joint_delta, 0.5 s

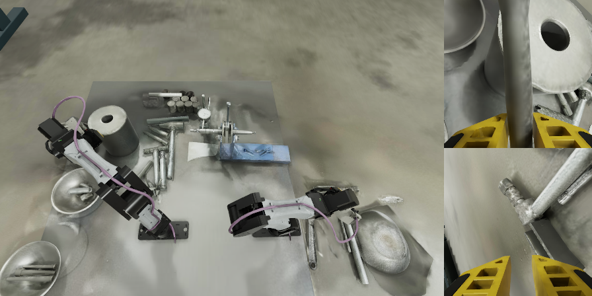R joints -81 41 22 -22 -19 68, 94 -465 114, 43 -65 -62, -43 45 -78, 18. L joints 52 88 83 -51 28 2, 299 481 235, 68 9 -73, 50 -78 37, 18. Camera -193 20 969, 52 -3 -85, -3 -100 2

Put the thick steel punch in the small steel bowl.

R314586445567618648499 L702654681324380563482
